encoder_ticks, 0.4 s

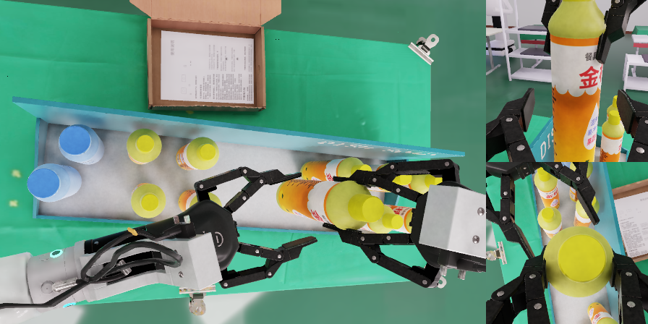R joints 149 -53 -100 78 -52 -73 54, 425 -48 461, 14 51 -85, 97 -26 0, 48. L joints -69 51 41 -52 33 78 18, 419 -21 421, 22 -98 1, -98 -22 -1, 75. Camera 464 180 889, 2 -26 -96, -3 -96 26
3747,1449,909,2934,1462,1221,2663,48,1266,2629,2514,1461,2421,2934,2258,75

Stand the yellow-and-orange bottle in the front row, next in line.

3680,1519,903,2943,1447,1235,2570,32,1259,2547,2498,1432,2396,2974,2215,76
